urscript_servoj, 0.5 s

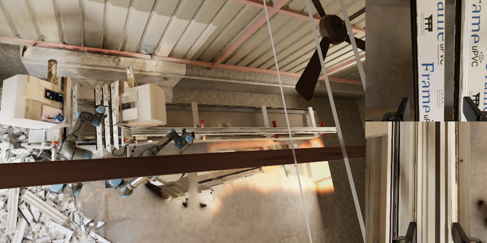R joints -144 -134 -55 -61 102 40, 447 -997 314, 35 -18 -92, -93 1 -35, 47. L joints -109 -129 -73 -70 91 -21, 645 -113 191, 0 0 -100, 4 -100 0, 67. Camera -2 -2 2652, 22 -39 -90, -9 -92 38
servoj([-2.5075, -2.3352, -0.9576, -1.0644, 1.7735, 0.7000]) # right
rq_move(118) # right
servoj([-1.9060, -2.2580, -1.2672, -1.2154, 1.5809, -0.3744]) # left
rq_move(60) # left

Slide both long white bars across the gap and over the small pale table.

servoj([-2.5069, -2.3373, -0.9533, -1.0728, 1.7774, 0.7017]) # right
rq_move(0) # right
rq_move(61) # left
